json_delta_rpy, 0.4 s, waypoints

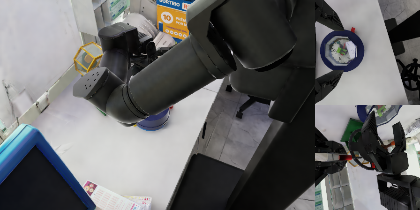R 331 -113 184, 93 35 -13, 20 -19 96, 16. L 272 26 99, -17 5 -98, 33 94 -1, 103. Camera -21 596 847, 27 -58 -77, -90 -43 0

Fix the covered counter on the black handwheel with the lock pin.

{"right": {"position": {"x": 0.1, "y": -0.2, "z": -0.1}, "rotation": {"roll": -0.1, "pitch": 0.0, "yaw": -0.1}, "grip": 0.00}, "left": {"position": {"x": -1.5, "y": 2.2, "z": -29.0}, "rotation": {"roll": 0.1, "pitch": 0.0, "yaw": -0.6}}}
